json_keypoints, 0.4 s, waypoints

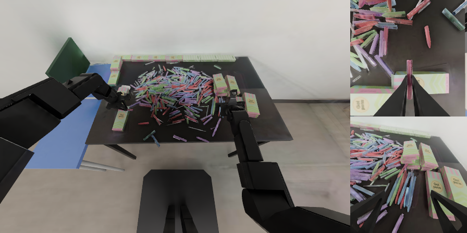R 600 -271 103, 82 -10 -56, -2 -99 14, 99. L 587 320 72, -2 -35 -94, -100 7 -1, 10. Base. Camera 217 25 626, 50 0 -87, 0 -100 0
{"right": {"points": [500.9, -259.1, 170.7, 601.0, -211.9, 95.2, 598.1, -329.8, 111.6]}, "left": {"points": [589.2, 361.6, 184.7, 572.3, 321.2, 72.0, 602.1, 319.1, 72.2]}, "base": [0.0, 0.0, 0.000]}

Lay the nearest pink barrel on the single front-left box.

{"right": {"points": [500.9, -259.1, 170.6, 600.9, -211.9, 95.0, 598.0, -329.8, 111.4]}, "left": {"points": [596.1, 391.0, 172.4, 582.6, 350.3, 59.7, 605.5, 348.7, 59.9]}, "base": [-0.2, 0.4, 0.000]}
